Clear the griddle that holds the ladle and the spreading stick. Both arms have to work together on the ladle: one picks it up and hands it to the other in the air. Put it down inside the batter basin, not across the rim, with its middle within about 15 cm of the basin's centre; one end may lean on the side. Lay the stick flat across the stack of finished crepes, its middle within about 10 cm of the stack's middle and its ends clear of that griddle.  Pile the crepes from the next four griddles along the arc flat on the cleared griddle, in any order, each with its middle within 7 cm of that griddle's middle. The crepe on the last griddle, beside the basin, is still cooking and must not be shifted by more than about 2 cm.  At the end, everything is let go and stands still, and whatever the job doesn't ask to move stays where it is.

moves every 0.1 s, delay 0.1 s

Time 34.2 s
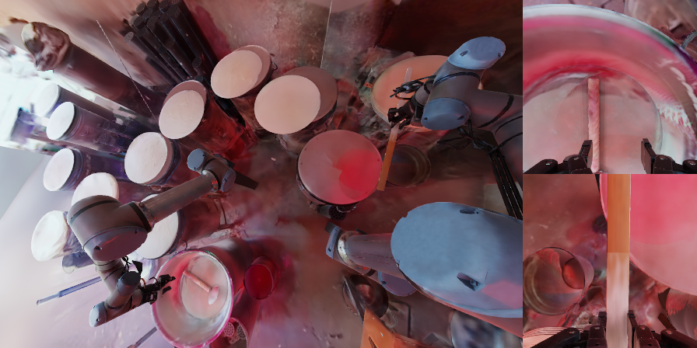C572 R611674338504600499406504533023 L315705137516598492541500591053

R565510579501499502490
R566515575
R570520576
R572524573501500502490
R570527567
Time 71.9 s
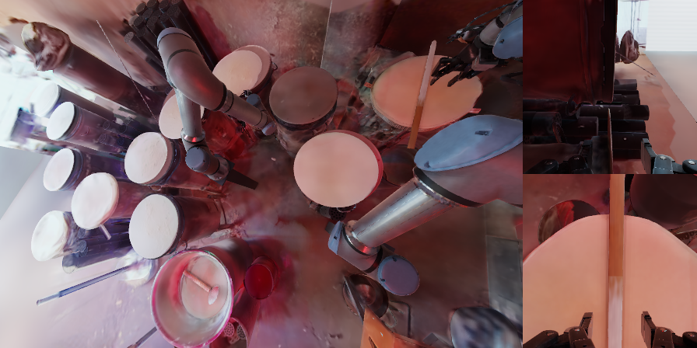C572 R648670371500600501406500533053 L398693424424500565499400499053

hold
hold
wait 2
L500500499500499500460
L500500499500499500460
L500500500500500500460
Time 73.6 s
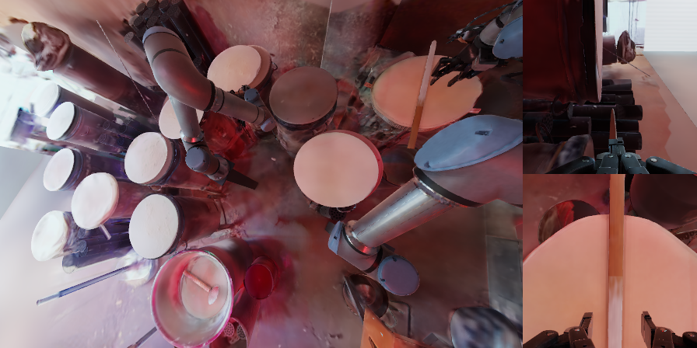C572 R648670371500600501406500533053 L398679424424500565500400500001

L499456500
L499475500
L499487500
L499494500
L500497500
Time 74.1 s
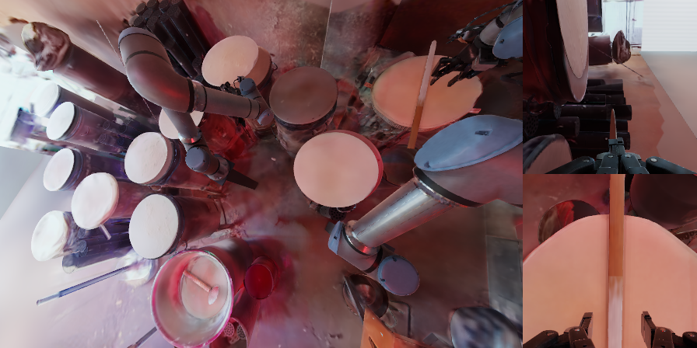C572 R648670371500600501406500533053 L398668424424500565500400500001

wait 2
L500502500
L500503500
L500503500
L500502500
hold
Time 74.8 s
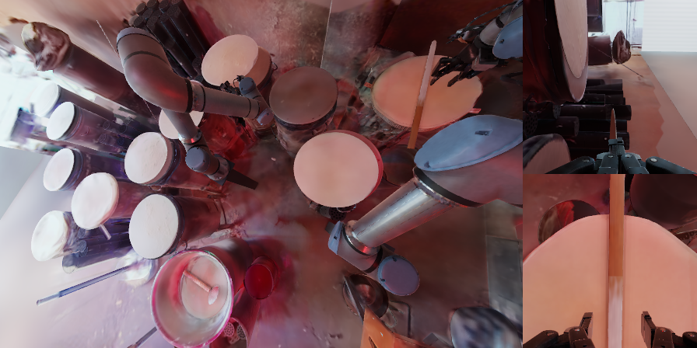C572 R648670371500600501406500533053 L398668424424500565499400499001

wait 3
L504500500500502500500
L518501502500508500500
L539502504500518500500
L567503505500529499500
L596504501500541499500
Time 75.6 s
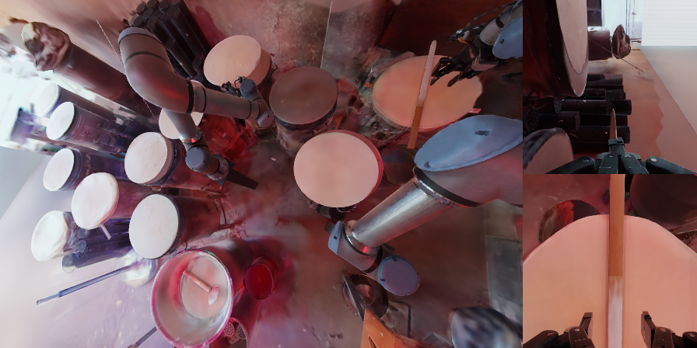C572 R648670371500600501406500533053 L403668425430500571500400500001

L625506491500552499500
L604505489500543499500
L622506475500550499500
L637506455500556499500
L612504459500546500500
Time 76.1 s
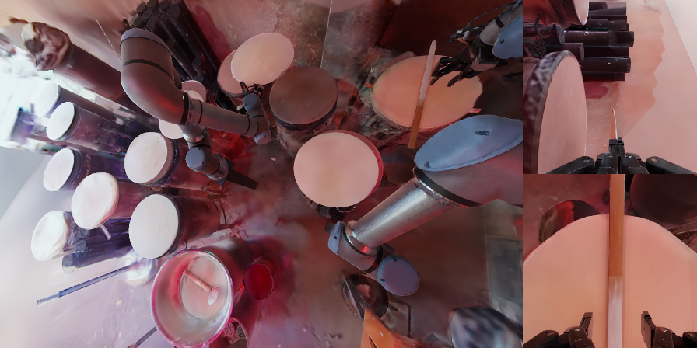C572 R648670371500600501406500533053 L437671422471500596499400500001

L628505436500554500500
L594504448500540500500
L609505423500549499500
L618506396500556499500
L595504410500547499500
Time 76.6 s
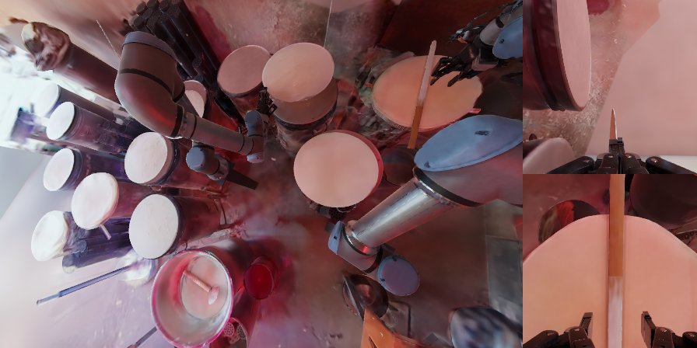C572 R648670371500600501406500533053 L471672404522500598500400501001

L598505385500553499500
L568503412500539499500
L568504391500544500500
L563504375500548500500
L548503396500539500500
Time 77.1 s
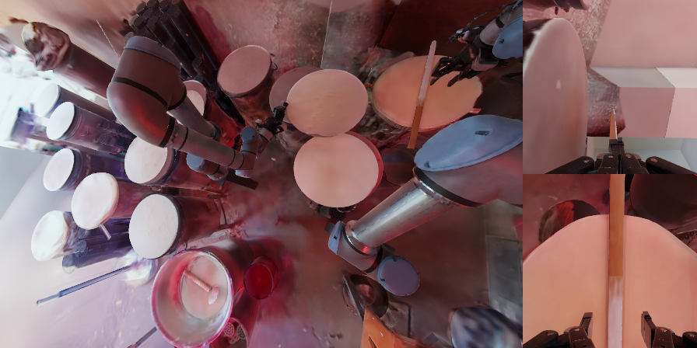C572 R648670371500600501406500533053 L497674373565500576500400501001

L542503387500541500500
L532503390500539499500
L524502397499536499500
L516501416499529499500
L509500442499519500500
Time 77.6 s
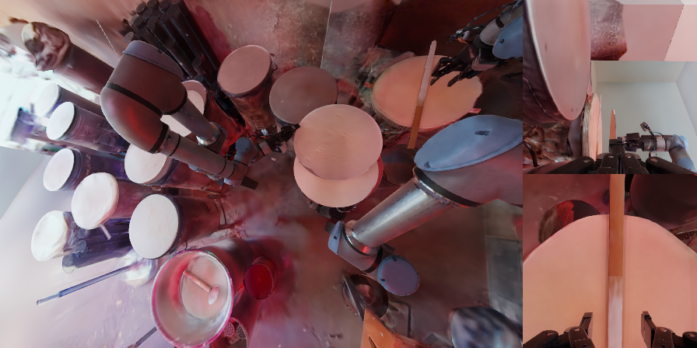C572 R648670371500600501406500533053 L508676340590501543500400501001

L505499465500511500500
L502499481500506500500
L501499490500503500500
L501499495
L501499497
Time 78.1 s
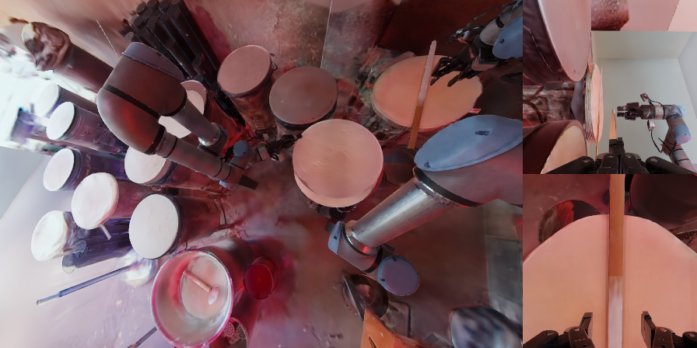C572 R648670371500600501406500533053 L509676332594501534501400501001

L501499499
hold
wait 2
L501505500
L502519500
L503537499
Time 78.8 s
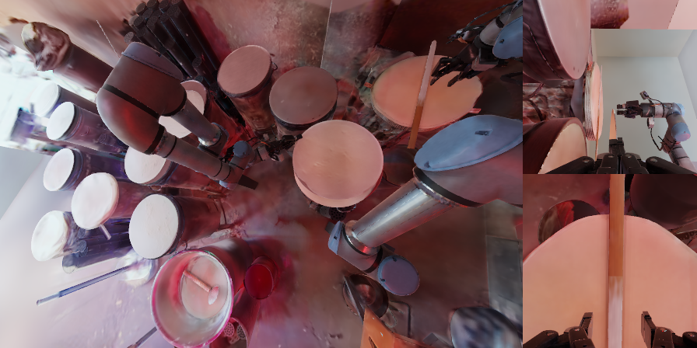C572 R648670371500600501406500533053 L509676331594501534500400501001

L501553500
L498561501
L497554502
L496539502
L497525502
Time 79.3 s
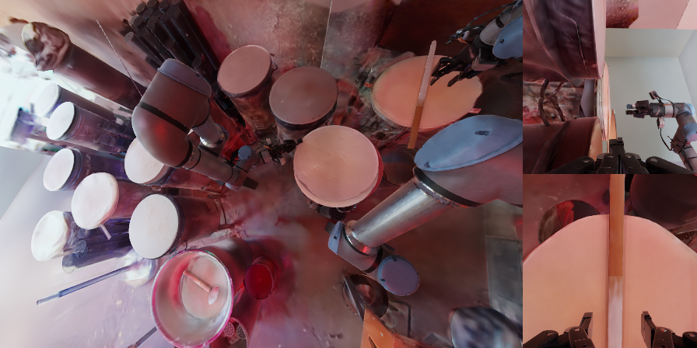C572 R648670371500600501406500533053 L510691331594500534500400501001

L497514501
L498508501
L498504501
L499503501
L499502501
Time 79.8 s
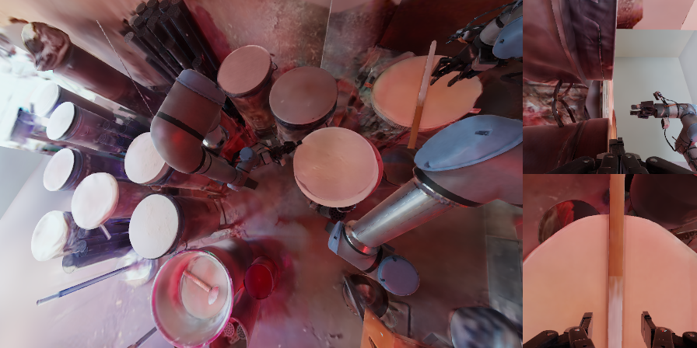C572 R648670371500600501406500533053 L509694332594501534500400501001

hold
hold
hold
L500499500500500500540
L500499500500500500540
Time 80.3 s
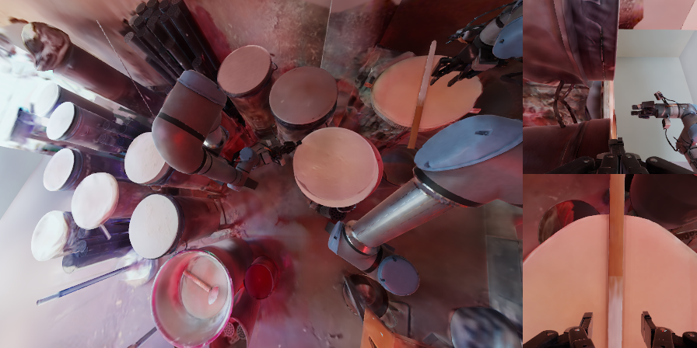C572 R648670371500600501406500533053 L509694332594501534500400501001

L500499500500500500540
L500499500500500499540
L500499500500500499538
L500499500500500499524
L500500500500500500512
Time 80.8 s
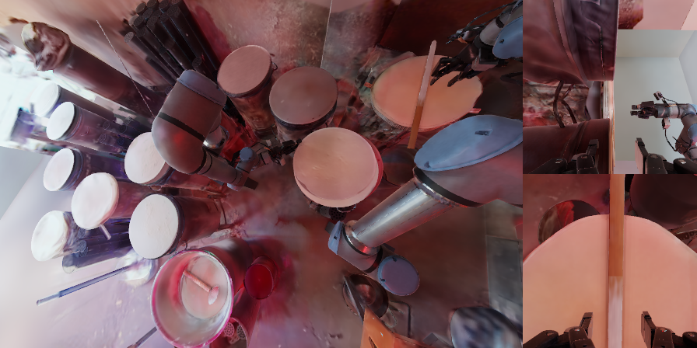C572 R648670371500600501406500533053 L509694332594500534500400501041

L500501500500500500512
hold
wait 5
L496495510500496500500
L484486535501487501500
L464473567503475502500
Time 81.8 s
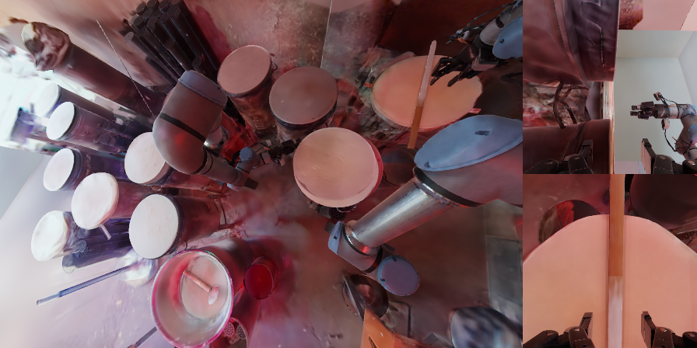C572 R648670371500600501406500533053 L508694333593500536500400501053

L440460597504464504500
L445466584504468503500
L429462591504464504500
L423464585504465504500
L428468572503469503500
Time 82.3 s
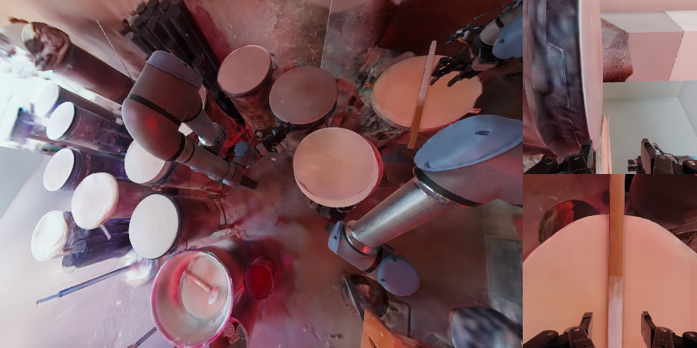C572 R648670371500600501406500533053 L492684359576501565504400498053

L445477552503477502500
L464485531502486502500
L480492517501492501500
L490496508500496501500
L495498504
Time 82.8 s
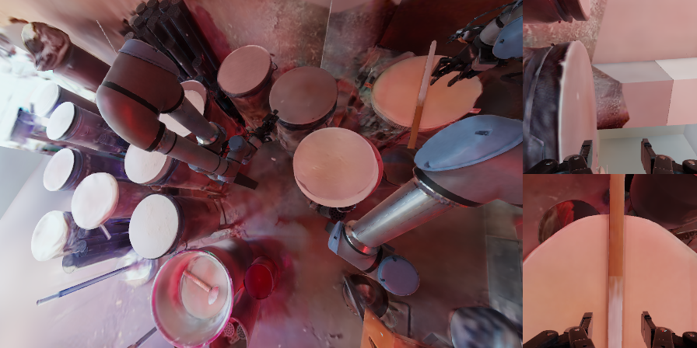C572 R648670371500600501406500533053 L479678371563501578506400497053

L498499502
hold
hold
hold
hold
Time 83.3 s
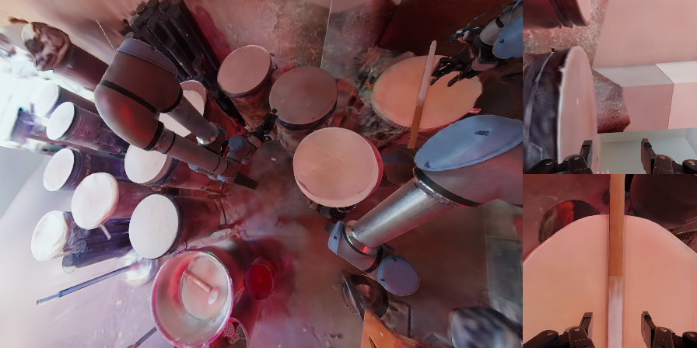C572 R648670371500600501406500533053 L478678372562502579507400497053

hold
L497500503500499500500
L487500516500493499500
L470500534500483499500
L446500554500472499500
L421500570501460499500
L394501579501450498500
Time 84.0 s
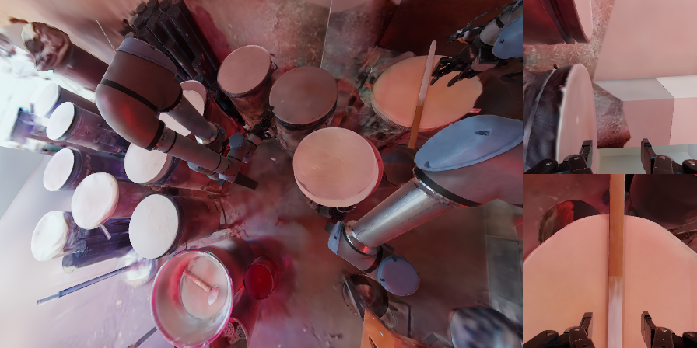C572 R648670371500600501406500533053 L470678381549501587506400498053

L410501562501458499500
L391501559501452498500
L373502551501446498500
L395502537500456498500
L376502528500448498500
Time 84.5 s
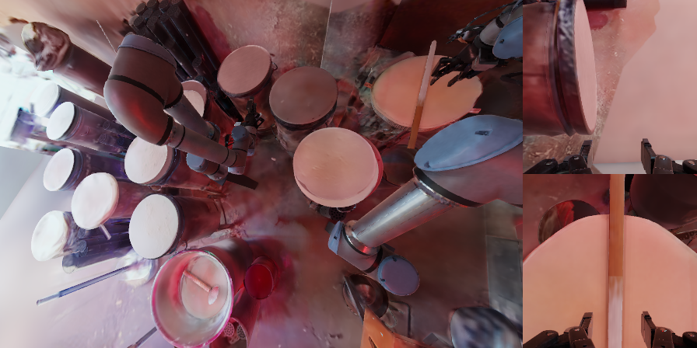C572 R648670371500600501406500533053 L438678401499500600504400500053

L363503513501442498500
L389503506501453499500
L378504491501447499500
L376505475501443498500
L373506460501438498500
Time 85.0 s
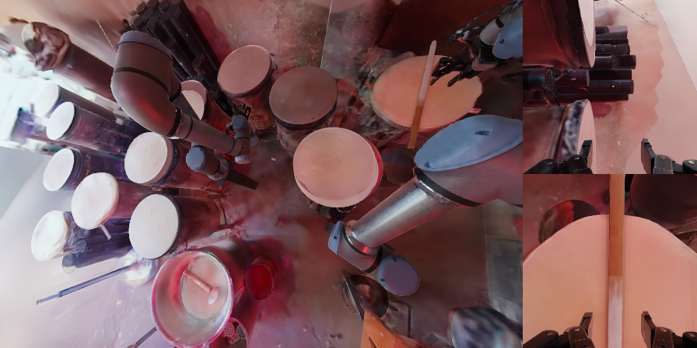C572 R648670371500600501406500533053 L401679404448500586502400501053

L401505463501451498500
L411505453501451499500
L424505448501454499500
L433505445501455499500
L445505448501460499500
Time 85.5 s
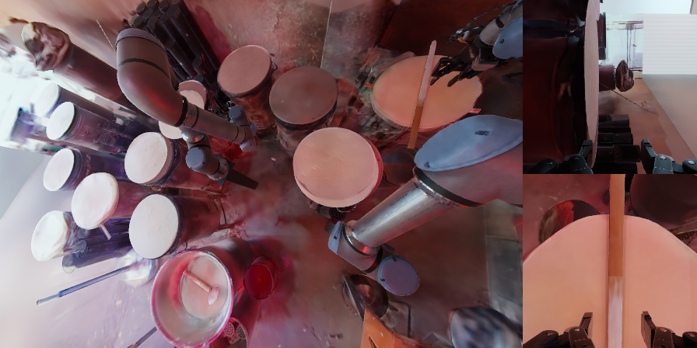C572 R648670371500600501406500533053 L372680391411500546500400500053

L461504458501469500500
L476503471501480500500
L486502483500488500500
L493501491500494500500
L496500496500497500500
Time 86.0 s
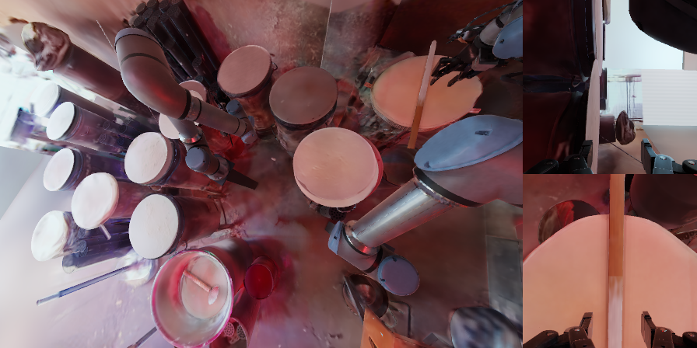C572 R648670371500600501406500533053 L362681381403501522499400499053

L498500498
hold
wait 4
L488507504
L461521512
L433534516
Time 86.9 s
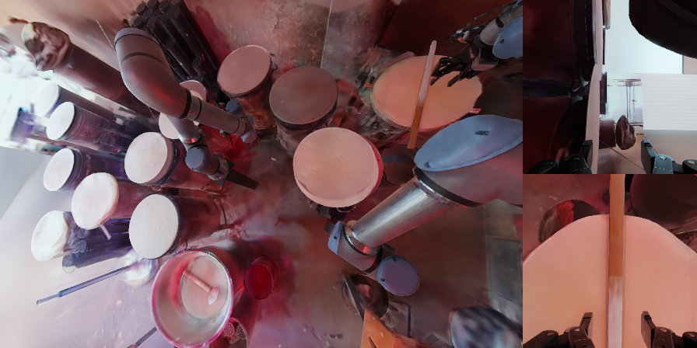C572 R648670371500600501406500533053 L360682381402500521499400499053

L426536515
L440528510
L460518505
L478510502
L489505501
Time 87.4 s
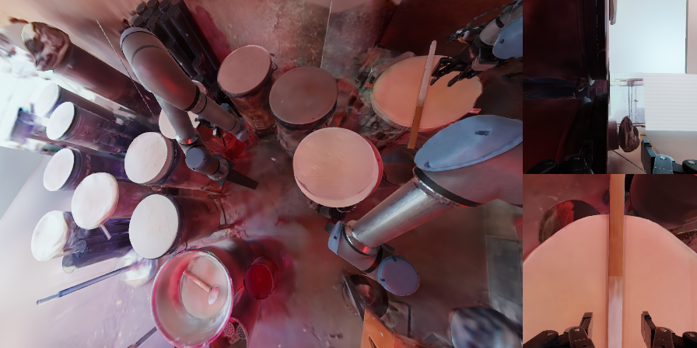C572 R648670371500600501406500533053 L343690385402500521499400499053

L495502500
L498501500
hold
hold
hold
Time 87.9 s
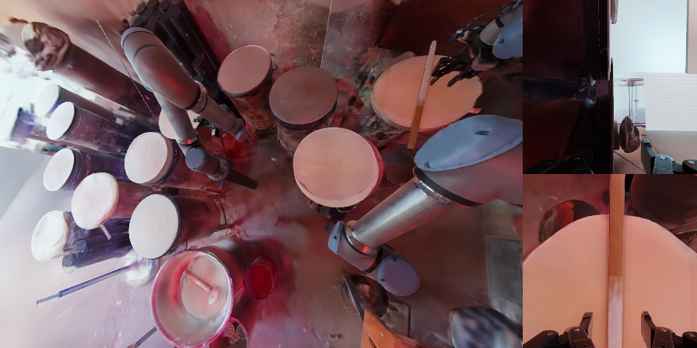C572 R648670371500600501406500533053 L341691385402501521499400499053

hold
hold
hold
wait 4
L499500500500500500460
L499500500500500500460
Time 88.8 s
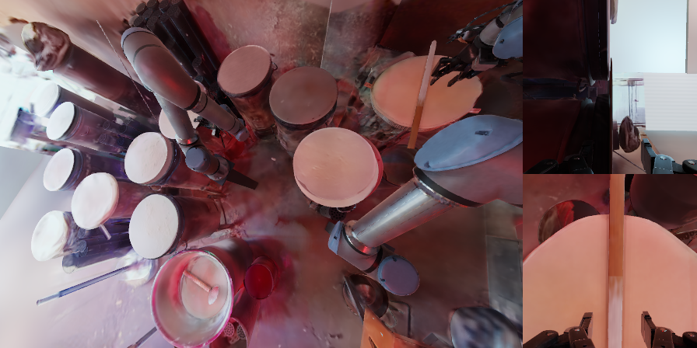C572 R648670371500600501406500533053 L342691385402500521499400499053

L499500500500500500460
hold
L500500500500500500461
L500500500500500500476
L500493500500500500487
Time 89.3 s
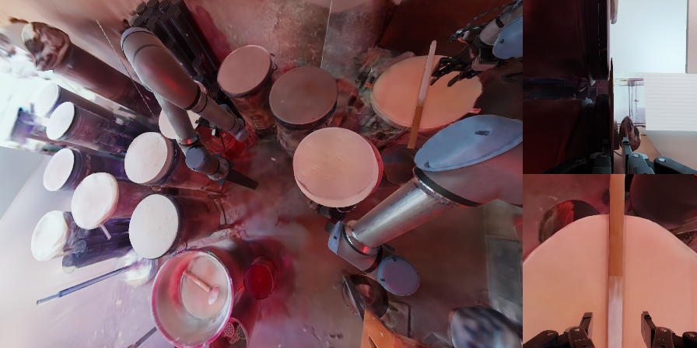C572 R648670371500600501406500533053 L342691385402501521499400499013

L500486500500500500487
L500472500
L500461500
L500466500
L500475500
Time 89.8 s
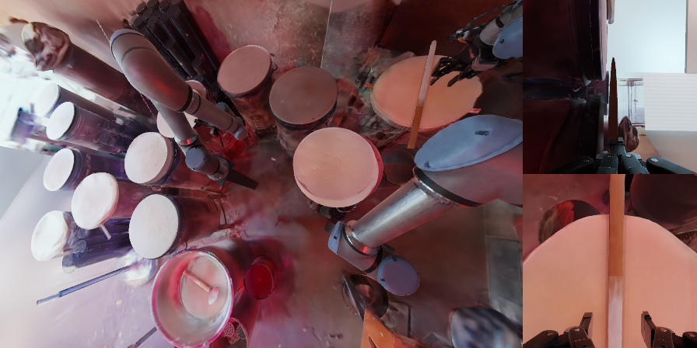C572 R648670371500600501406500533053 L342684385402501521499400499001

L500485500
L500492500
L500496500
hold
hold
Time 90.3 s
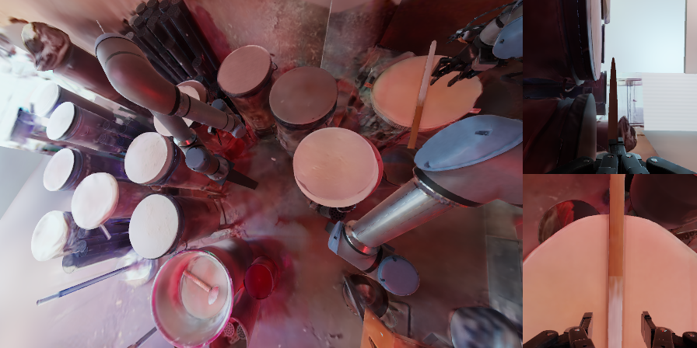C572 R648670371500600501406500533053 L341680385402501521499400499001

hold
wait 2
L504501502500501500499
L514501506500504500499
L531501512500509500499
L551502517500515501499
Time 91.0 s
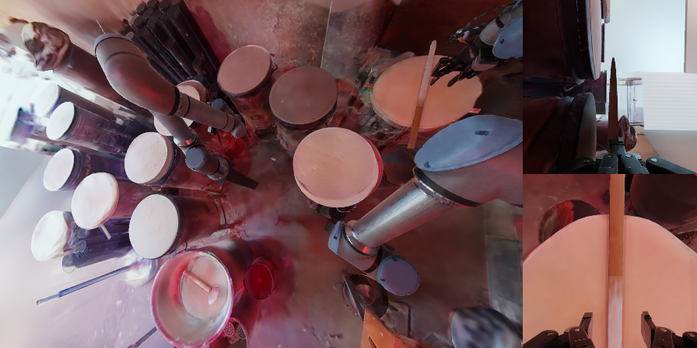C572 R648670371500600501406500533053 L343680386403501523499400499001

L572502520500521501499
L592502520500526501499
L611502516500531500499
L626502508500535500499
L637502497500539500499
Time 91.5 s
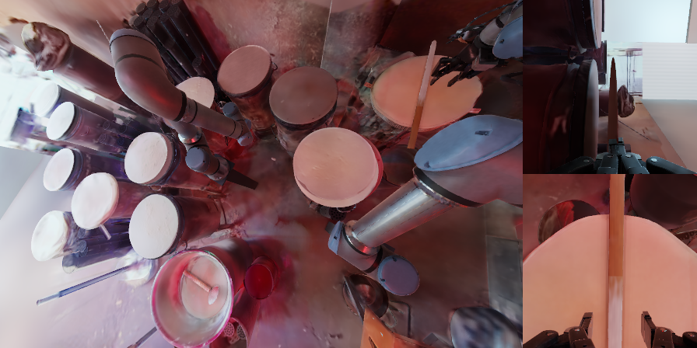C572 R648670371500600501406500533053 L369681392412500547499400499001

L608502493500530500499
L611502481500532500499
L613502469500533500499
L621502455500536501499
L595502460500529501499
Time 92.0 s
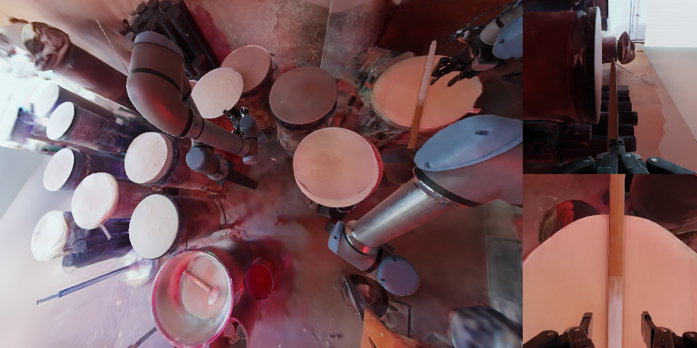C572 R648670371500600501406500533053 L405681387434501575498400499001

L593502450500530501499
L588502442500530500499
L587502434500531500499
L581502429500531500499
L570502431500528500499
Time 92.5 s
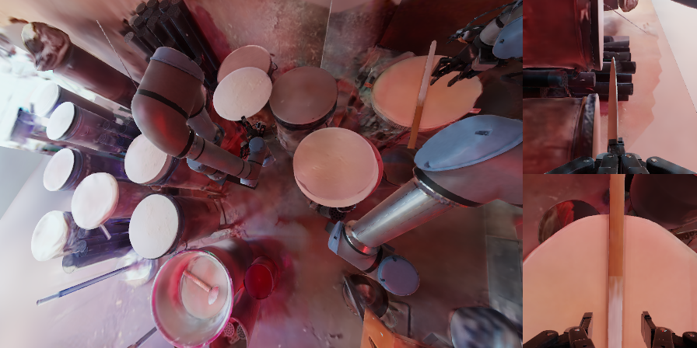C572 R648670371500600501406500533053 L433682371461500592498400500001

L555502439500523500499
L538502454500517500499
L523501469500511501499
L513501482500506501499
L506501491500503501499
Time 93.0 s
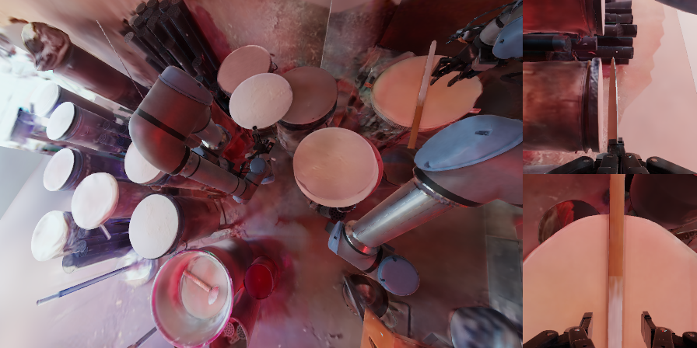C572 R648670371500600501406500533053 L447682356480501598498400500001

L503501496
L501500498
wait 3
L511501493500504500499
L540502471500513500499
L579503435500526500499
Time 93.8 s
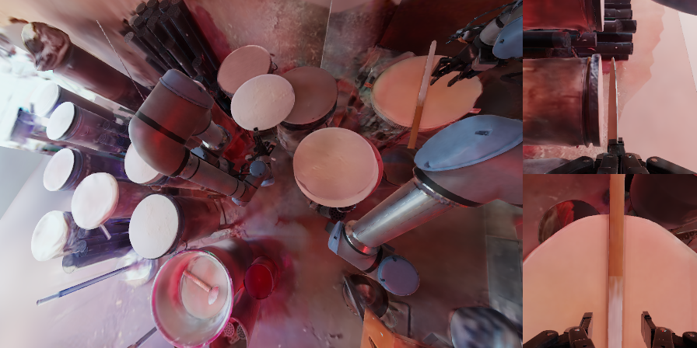C572 R648670371500600501406500533053 L449682354483500599499400500001

L616504389500541500499
L600504400500536500499
L574503422500527500499
L579504393500533499499
L558503416500525499499
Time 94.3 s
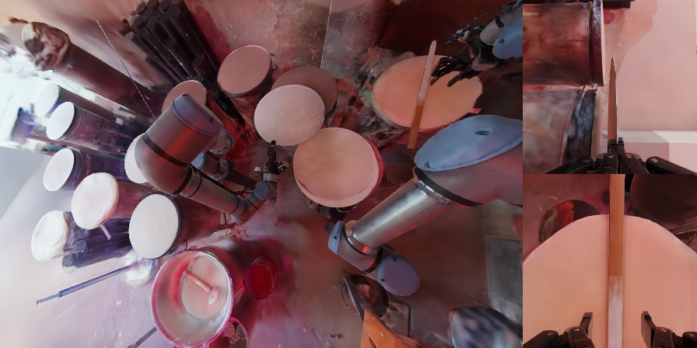C572 R648670371500600501406500533053 L476683328516500599499400500001

L572505371500536499499
L554504396500528500499
L556505364500535500499
L539504395500526500499
L534504382500529500499
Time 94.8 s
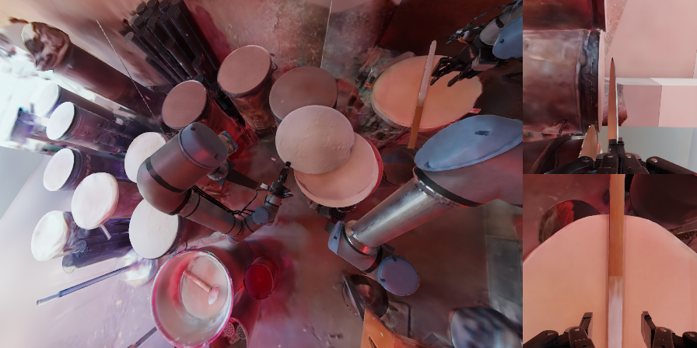C572 R648670371500600501406500533053 L495685294547500588499400501001

L525504398500524500499
L517503424500518500499
L510502450500512500499
L505501473500507500499
L502500487500503500499
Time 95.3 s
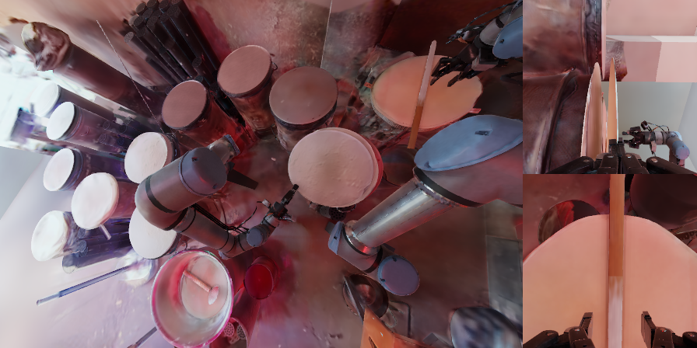C572 R648670371500600501406500533053 L501686270564500577499400501001

L501500494
L501500497
hold
hold
hold
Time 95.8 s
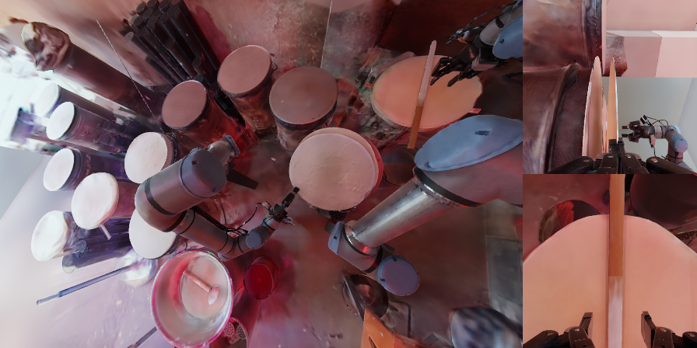C572 R648670371500600501406500533053 L501686268565500576499400501001

hold
L500508501
L500522501
L500530501
L500526501
L500519501
L500511501
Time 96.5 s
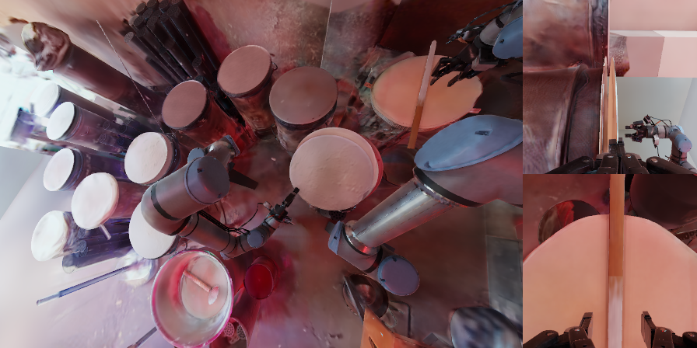C572 R648670371500600501406500533053 L501692268564500576499400501001

L500505501
L500503501
hold
hold
hold
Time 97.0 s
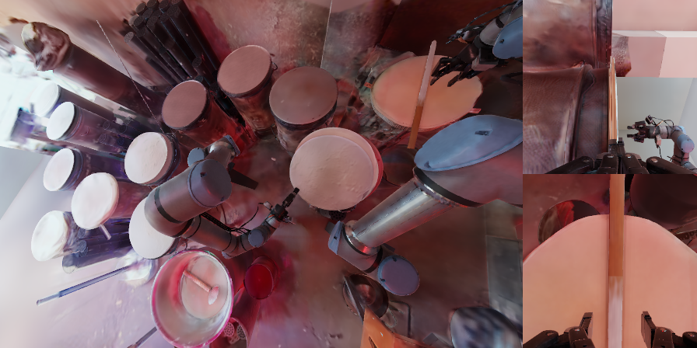C572 R648670371500600501406500533053 L501694268564500577499400501001

hold
L499499500500500500540
L500498500500500500540
L500498500500500500540
L500498500500500500540
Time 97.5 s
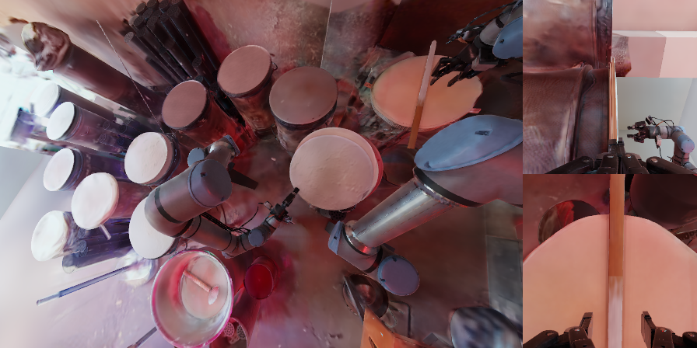C572 R648670371500600501406500533053 L501694268564500577500400501014

L500499499500500500539
L500499499500500500524
L500500499500500500512
L500500500500500500512
hold
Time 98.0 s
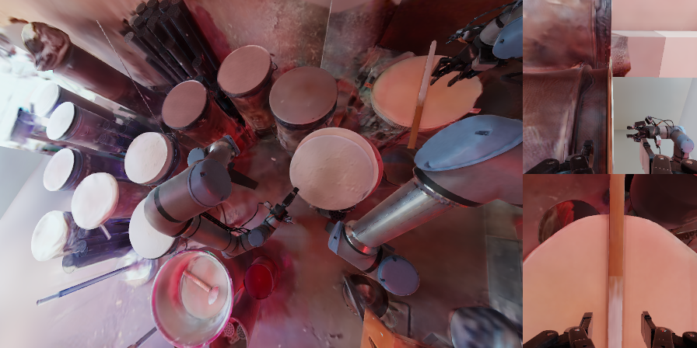C572 R648670371500600501406500533053 L501693268564500577500400500053

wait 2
L488499514499495500500
L460496544497484501500
L431495571495473502500
L423496577495470503500
L437498561496476502500
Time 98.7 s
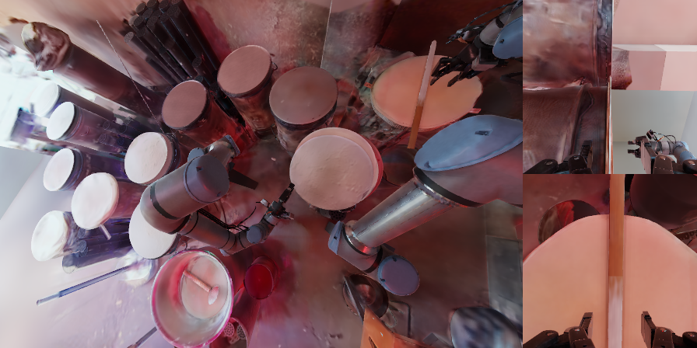C572 R648670371500600501406500533053 L491692279553503585500400503053

L457499540497484502500
L476500522499491501500
L488500512499495501500
L494500506
L497500504
